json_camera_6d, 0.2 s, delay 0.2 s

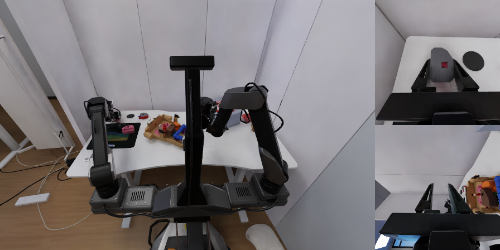R 20 -121 801, -22 -59 77, -1 79 61, 34. L -521 -74 1158, -7 -12 99, 100 -5 7, 46. Camera 673, 0 -80 -61
{"right": {"position": [0.020, -0.121, 0.801], "rotation": [0.976, -0.127, 0.179, -0.008, 0.794, 0.607], "gripper": 0.034}, "left": {"position": [-0.521, -0.074, 1.158], "rotation": [-0.046, -0.992, -0.120, 0.996, -0.054, 0.066], "gripper": 0.046}}

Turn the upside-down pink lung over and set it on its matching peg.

{"right": {"position": [0.017, -0.127, 0.808], "rotation": [0.973, -0.133, 0.187, -0.009, 0.793, 0.609], "gripper": 0.052}, "left": {"position": [-0.517, -0.089, 1.145], "rotation": [-0.051, -0.992, -0.115, 0.996, -0.058, 0.060], "gripper": 0.034}}
